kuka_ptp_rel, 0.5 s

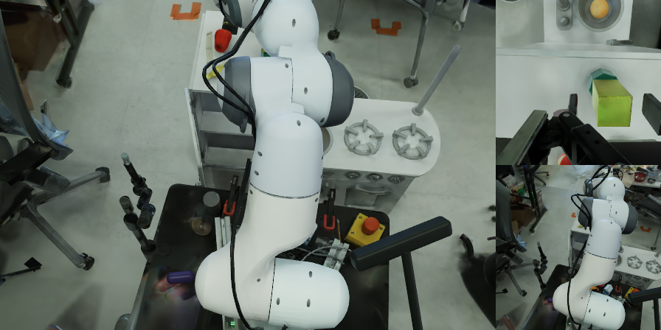R joints 3 43 10 -77 -14 117 -80, 725 111 87, 1 -9 -100, -99 -13 0, 66. Camera -190 7 1106, 45 8 -89, 17 -98 0

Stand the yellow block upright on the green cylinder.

PTP_REL {A1 -0.80, A2 -8.37, A3 1.10, A4 -3.24, A5 1.18, A6 -5.06, A7 -0.46}
GRIP(64.6)
